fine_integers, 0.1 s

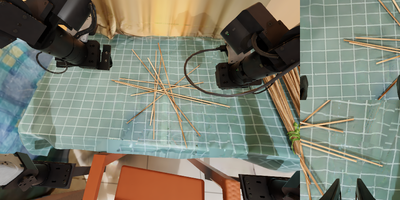R 301 -203 176, 34 1 -94, 11 -99 3, 19. L 328 200 223, 45 -1 -89, -4 -100 -1, 98. Camera 52 1 542, 43 5 -90, 6 -100 -3
30085,-20331,17562,30778,1828,5432,1915,32752,20032,22292,-30533,610,-7338,9820

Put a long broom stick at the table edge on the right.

27672,-14818,10190,30902,6228,2197,1784,32727,20011,22291,-30533,610,-7338,9820
